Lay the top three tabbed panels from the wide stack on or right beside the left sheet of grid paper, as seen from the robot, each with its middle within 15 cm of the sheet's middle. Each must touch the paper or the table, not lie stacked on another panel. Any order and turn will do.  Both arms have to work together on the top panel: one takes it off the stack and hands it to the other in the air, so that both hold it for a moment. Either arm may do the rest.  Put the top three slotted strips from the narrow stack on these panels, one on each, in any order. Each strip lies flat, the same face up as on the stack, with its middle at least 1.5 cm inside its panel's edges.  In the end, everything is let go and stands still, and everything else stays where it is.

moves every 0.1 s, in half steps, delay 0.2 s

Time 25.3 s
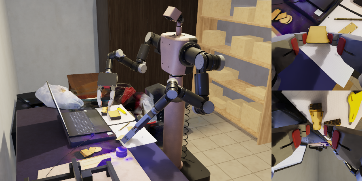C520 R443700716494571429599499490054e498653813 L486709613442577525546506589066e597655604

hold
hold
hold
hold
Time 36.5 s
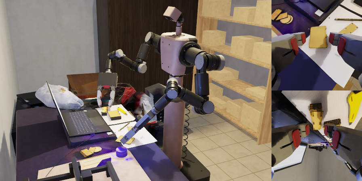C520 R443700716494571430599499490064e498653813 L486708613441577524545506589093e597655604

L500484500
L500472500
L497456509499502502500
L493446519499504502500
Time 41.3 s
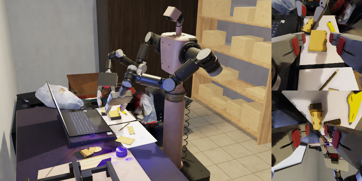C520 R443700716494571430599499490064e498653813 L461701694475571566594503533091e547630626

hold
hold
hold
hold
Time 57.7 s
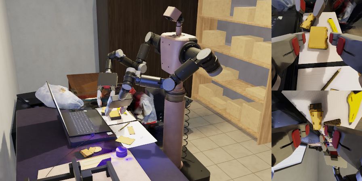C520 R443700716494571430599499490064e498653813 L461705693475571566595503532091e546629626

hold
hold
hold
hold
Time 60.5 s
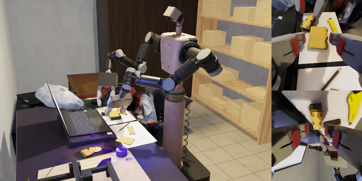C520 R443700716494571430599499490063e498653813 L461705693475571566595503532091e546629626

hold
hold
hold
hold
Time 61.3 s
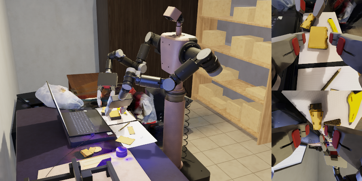C520 R443700716494571430599499490064e498653813 L461705693475571566595503532091e546629626

hold
hold
hold
hold
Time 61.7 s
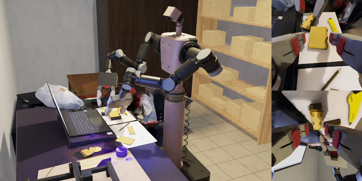C520 R443700716494571430599499490062e498653813 L461705693475571566595503532091e546629626

hold
hold
hold
hold
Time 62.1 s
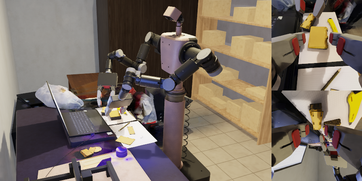C520 R443700716494571430599499490061e498653813 L461705693475571566595503532091e546629626

hold
hold
hold
hold
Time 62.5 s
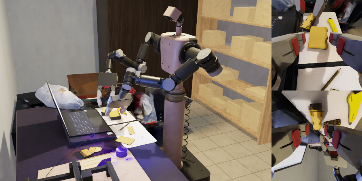C520 R443700716494571430599499490064e498653813 L461705693475571566595503532091e546629626

hold
hold
hold
hold
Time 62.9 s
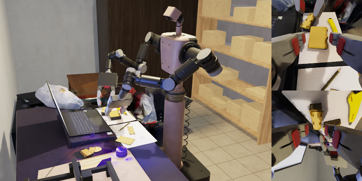C520 R443700716494571430599499490062e498653813 L461705693475571566595503532091e546629626

hold
hold
hold
hold
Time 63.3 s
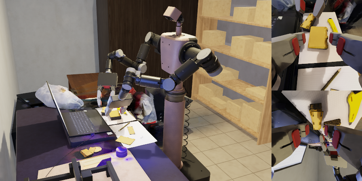C520 R443700716494571430599499490061e498653813 L461705693475571566595503532091e546629626

hold
hold
hold
hold
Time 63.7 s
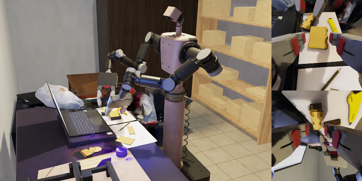C520 R443700716494571430599499490064e498653813 L461705693475571566595503532091e546629626

hold
hold
hold
hold
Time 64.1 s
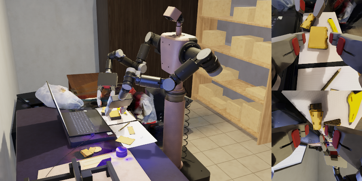C520 R443700716494571430599499490062e498653813 L461705693475571566595503532091e546629626

hold
hold
hold
hold
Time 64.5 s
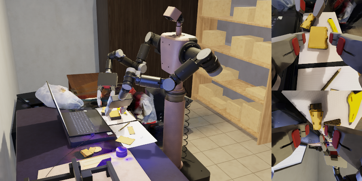C520 R443700716494571430599499490061e498653813 L461705693475571566595503532091e546629626

hold
hold
hold
hold
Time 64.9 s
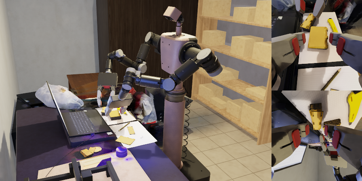C520 R443700716494571430599499490064e498653813 L461705693475571566595503532091e546629626

hold
hold
hold
hold
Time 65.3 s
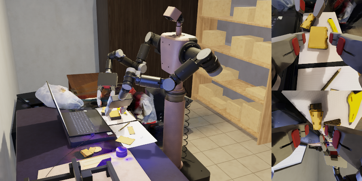C520 R443700716494571430599499490062e498653813 L461705693475571566595503532091e546629626

hold
hold
hold
hold
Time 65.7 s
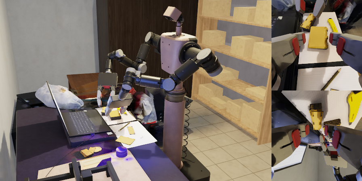C520 R443700716494571430599499490061e498653813 L461705693475571566595503532091e546629626

hold
hold
hold
hold
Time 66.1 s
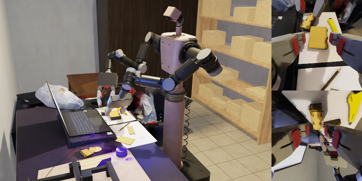C520 R443700716494571430599499490064e498653813 L461705693475571566595503532091e546629626

hold
hold
hold
hold
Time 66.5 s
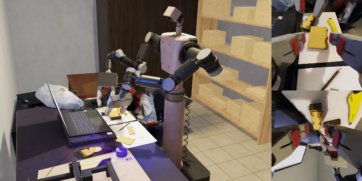C520 R443700716494571430599499490062e498653813 L461705693475571566595503532091e546629626

hold
hold
hold
hold
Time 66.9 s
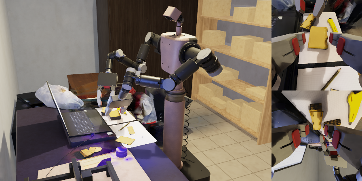C520 R443700716494571430599499490062e498653813 L461705693475571566595503532091e546629626

hold
hold
hold
hold
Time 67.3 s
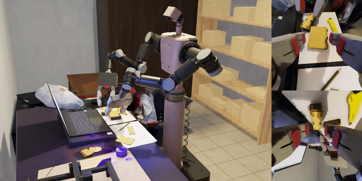C520 R443700716494571430599499490064e498653813 L461705693475571566595503532091e546629626

hold
hold
hold
hold
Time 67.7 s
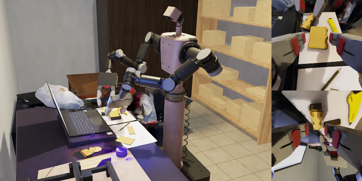C520 R443700716494571430599499490061e498653813 L461705693475571566595503532091e546629626

hold
hold
hold
hold
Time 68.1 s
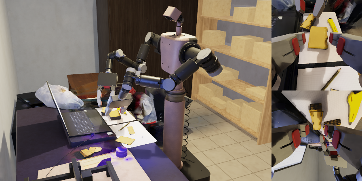C520 R443700716494571430599499490062e498653813 L461705693475571566595503532091e546629626

hold
hold
hold
hold
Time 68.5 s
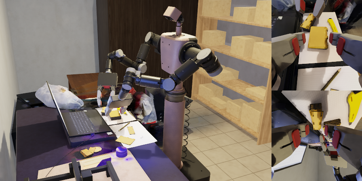C520 R443700716494571430599499490064e498653813 L461705693475571566595503532091e546629626

R500500500500500500516 L500500500500502500475
R500500500500500500517 L500500500500502500475
hold
L500500500500500500507
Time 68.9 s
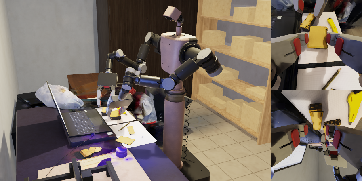C520 R443700716494571430599499490078e498653813 L461705693476571566595503531063e546629626

hold
hold
hold
hold
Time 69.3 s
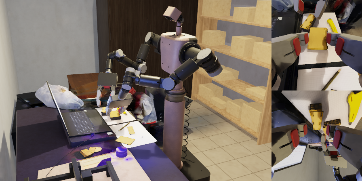C520 R443700716494571430599499490076e498653813 L461704693476571566595503532066e546629626

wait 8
L500496500
L500494500
L500490500
L500486500
L500488500
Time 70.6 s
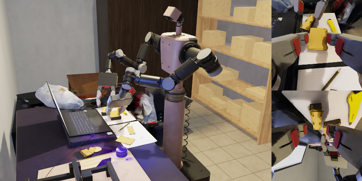C520 R443700716494571430599499490076e498653813 L461703694476570567595503532066e546628626

L500492500
hold
hold
hold
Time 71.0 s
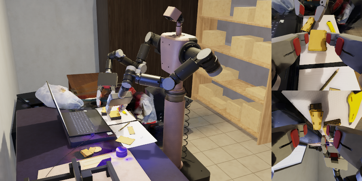C520 R443700716494571430599499490076e498653813 L461701694476570567595503532066e546628626

hold
L500500506500500500527
L500500513500500500527
L499500521500500500508
L499500527
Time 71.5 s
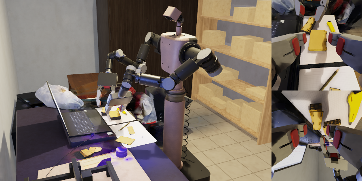C520 R443700716494571430599499490076e498653813 L461701694476571566595503532092e546629627

L500508519
L499518508
L501518503
L502514501
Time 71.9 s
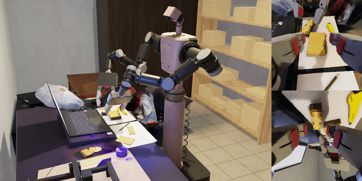C520 R443700716494571430599499490076e498653813 L461703698475571566595503532092e546629628

L500506500
hold
hold
hold
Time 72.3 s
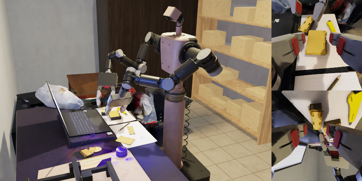C520 R443700716494571430599499490076e498653813 L461705698476571566595503532092e546630629

hold
L500500500500500500476
L500502500500500500476
hold
L500500500500500500507
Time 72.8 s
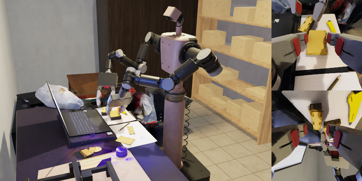C520 R443700716494571430599499490076e498653813 L461705698476571566595503532064e546630629

hold
hold
hold
hold
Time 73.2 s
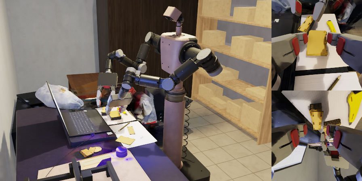C520 R443700716494571430599499490076e498653813 L461705698476571566595503532068e546630629

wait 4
L500496500
L500494500
L500490500
L500486500
L500488500
L500492500
hold
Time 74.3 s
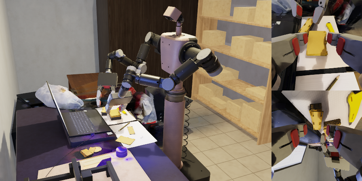C520 R443700716494571430599499490076e498653813 L461702699476570567595503532068e546630629

hold
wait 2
L500488500
L500476500
L509480482500494500500
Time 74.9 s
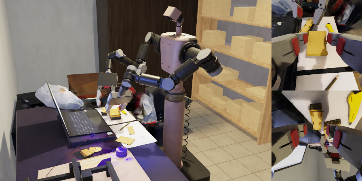C520 R443700716494571430599499490076e498653813 L461701699476570567595503532068e547631627

L518484462500490500500
L534496434499484502500
L544502412499478502500
L554510396500476500500
